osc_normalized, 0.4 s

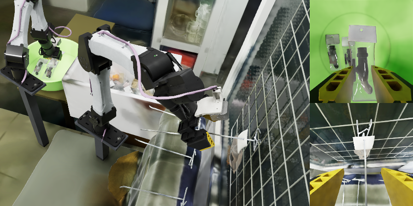R -7 -619 695, 28 -77 -58, -94 -34 -2, 80. L 314 385 156, 32 10 -94, 44 -90 6, 34. Camera -490 -666 1300, 59 28 -76, 54 -83 12

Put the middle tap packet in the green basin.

[0.065, -0.191, -0.015, 0.034, 0.011, 0.004, -0.68, 0.002, -0.014, -0.336, 0.003, -0.005, -0.007, 0.40]
